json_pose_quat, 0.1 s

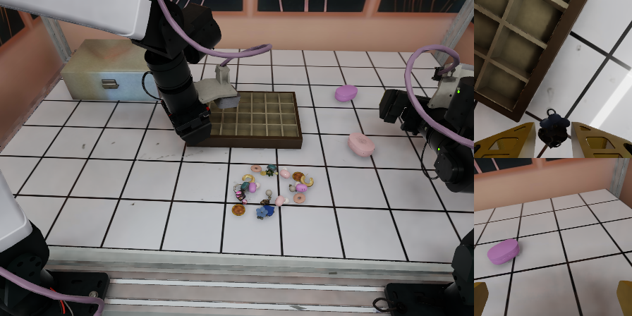R 362 -337 101, 97 -11 -22, -13 -98 -11, 93. L 298 103 68, 17 -13 -98, -86 -50 -9, 20. Camera -151 4 468, 69 3 -72, 3 -100 -1
{"right": {"position": [0.362, -0.337, 0.101], "rotation": [0.001, -0.778, 0.087, -0.623], "gripper": 0.093}, "left": {"position": [0.298, 0.103, 0.068], "rotation": [0.014, 0.860, -0.498, 0.109], "gripper": 0.020}}

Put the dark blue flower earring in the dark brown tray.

{"right": {"rotation": [0.001, -0.777, 0.087, -0.623]}, "left": {"position": [0.324, 0.102, 0.074], "rotation": [0.039, 0.898, -0.401, 0.176], "gripper": 0.019}}
